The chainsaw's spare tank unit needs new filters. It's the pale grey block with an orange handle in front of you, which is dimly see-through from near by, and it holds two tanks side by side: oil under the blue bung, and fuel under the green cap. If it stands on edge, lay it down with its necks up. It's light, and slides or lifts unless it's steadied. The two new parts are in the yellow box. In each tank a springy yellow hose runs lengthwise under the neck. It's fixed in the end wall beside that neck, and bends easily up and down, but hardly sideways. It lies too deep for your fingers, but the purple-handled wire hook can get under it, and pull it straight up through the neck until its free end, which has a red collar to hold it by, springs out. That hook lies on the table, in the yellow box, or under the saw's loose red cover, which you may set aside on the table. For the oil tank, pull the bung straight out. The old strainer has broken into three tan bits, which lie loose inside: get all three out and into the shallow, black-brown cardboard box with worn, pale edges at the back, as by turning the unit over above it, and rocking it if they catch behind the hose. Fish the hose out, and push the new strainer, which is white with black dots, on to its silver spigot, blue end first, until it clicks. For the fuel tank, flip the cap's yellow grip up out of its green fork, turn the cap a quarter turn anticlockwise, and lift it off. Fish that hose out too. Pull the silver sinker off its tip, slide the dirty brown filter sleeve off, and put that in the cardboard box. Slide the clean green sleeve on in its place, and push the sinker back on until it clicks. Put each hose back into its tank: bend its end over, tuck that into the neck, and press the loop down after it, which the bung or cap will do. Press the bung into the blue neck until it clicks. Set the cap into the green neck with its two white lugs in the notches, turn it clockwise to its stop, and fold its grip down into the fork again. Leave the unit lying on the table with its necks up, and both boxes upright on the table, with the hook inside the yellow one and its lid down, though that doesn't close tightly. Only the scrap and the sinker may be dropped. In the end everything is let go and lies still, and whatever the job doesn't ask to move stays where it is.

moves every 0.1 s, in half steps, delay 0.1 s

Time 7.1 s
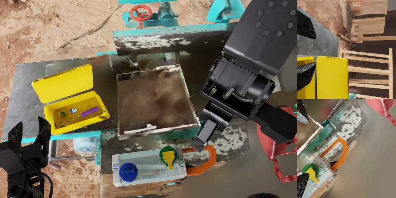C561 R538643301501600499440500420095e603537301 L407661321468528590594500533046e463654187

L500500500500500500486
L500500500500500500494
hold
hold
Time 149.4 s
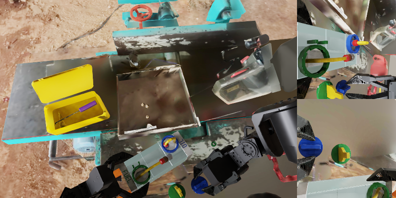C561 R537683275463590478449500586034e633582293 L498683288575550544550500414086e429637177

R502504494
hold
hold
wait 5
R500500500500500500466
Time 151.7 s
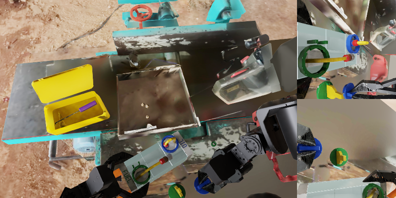C561 R538675274465591475448503585011e635581291 L498683288575550544550500414086e429637177

R479384575507500505490
R464392585507502505490
R451402592507504503490
R422440588506500502490
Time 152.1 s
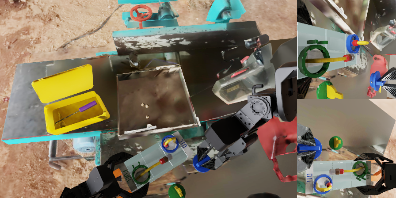C561 R534654287464590476449503586011e634576291 L498683288575550544550500414086e429637177

R399472581
R413496558
R430504541
R462504519
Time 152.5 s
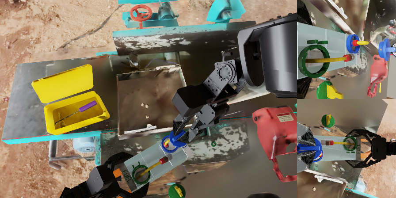C561 R517649301463590478449500586011e620566304 L498683288575550544550500414086e429637177

R485500505
R496498499
R497498501
hold
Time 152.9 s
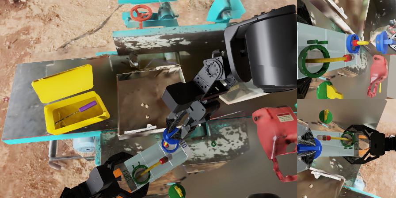C561 R514649303464590478448500586011e615565307 L498683288575550544550500414086e429637177

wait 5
R494506500
R491514496500502500490
R497522497
R503528499
R508530501
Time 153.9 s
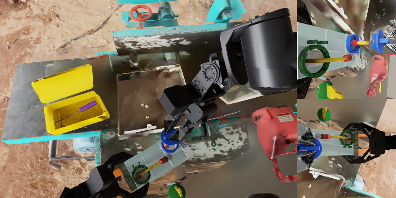C561 R513652303463590478449500586011e614565307 L498683288575550544550500414086e429637177

R510530502
R512526503
R512524503
R512524503
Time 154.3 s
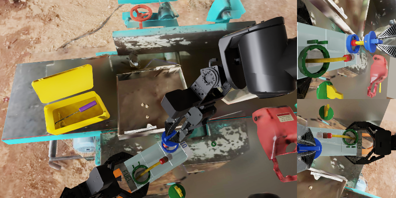C561 R514656303463590478449499586011e614567308 L498683288575550544550500414086e429637177

R511526500
R510528497
R509530493
R511534487
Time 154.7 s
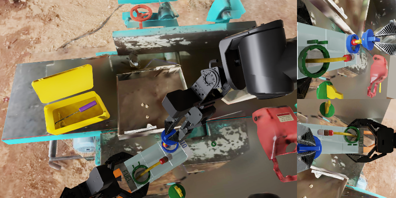C561 R514658305461590479449498586011e615568307 L498683288575550544550500414086e429637177

R500500500500500500490
R500500500
R503500499
R504498500
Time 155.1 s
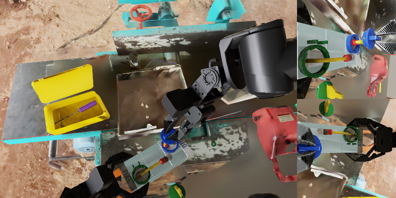C561 R513657305461590480449497586011e615568307 L498683288575550544550500414086e429637177

hold
hold
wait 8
R500500496
R500498494
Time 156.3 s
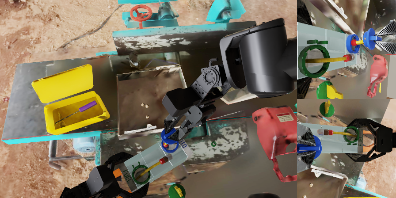C561 R514657305461590479449498586011e615568307 L498683288575550544550500414086e429637177

R498494488499502497490
R497490486497502497490
R498494488
R503500493
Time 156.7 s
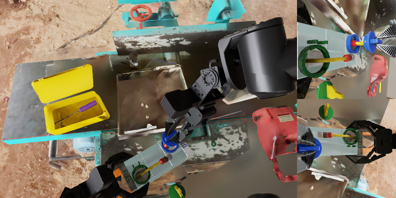C561 R514657303463590479450500587011e614567308 L498683288575550544550500414086e429637177

R507502498
R508504501
R510504502
R510504502
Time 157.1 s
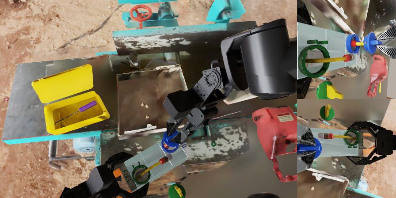C561 R515657303463590479450499586011e616568307 L498683288575550544550500414086e429637177

R507506503
R506508502
R506508500
R506508500
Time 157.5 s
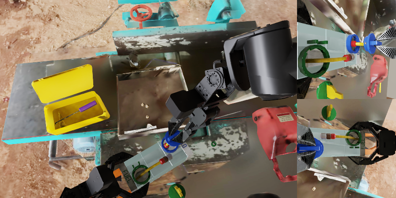C561 R517658304462590479449499586011e617569306 L498683288575550544550500414086e429637177

R503506499
R501504498
hold
hold
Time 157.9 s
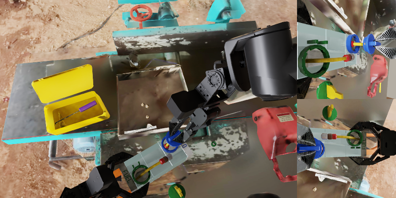C561 R517659304462590479450499586011e617569306 L498683288575550544550500414086e429637177

hold
hold
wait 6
R500504500
R498506499
